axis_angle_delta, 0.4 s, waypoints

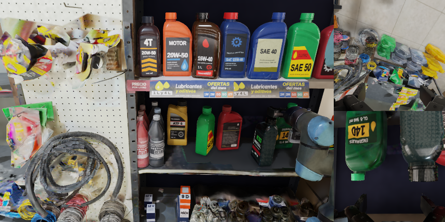R 572 -648 255, 90 -40 -17, 41 91 2, 88. L 375 536 426, 48 -1 -88, 1 100 -1, 88. Camera -100 78 614, 87 -30 -39, -33 -95 0

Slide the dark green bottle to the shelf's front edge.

right position: 5.2 -14.2 -0.8; rotation: -0.51 -0.67 0.54 6.3
